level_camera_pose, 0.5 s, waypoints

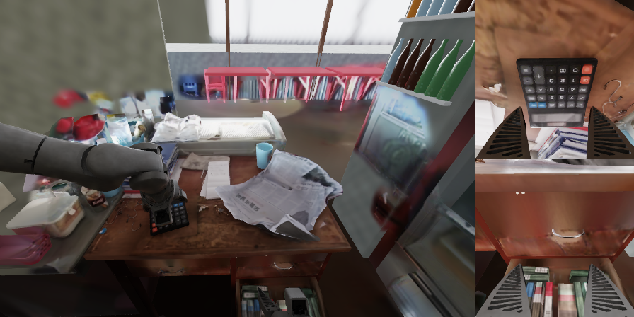R 138 686 285, -1 62 78, 100 0 2, 119. L -248 508 486, -20 84 51, -93 0 -36, 119. Base. Camera 551, 0 54 84, 100 -1 0
R535671321499562578600500502119 L438627372480584551407500464119 B500500500

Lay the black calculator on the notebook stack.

R535672321499562578600500502119 L437629374481584551407501463119
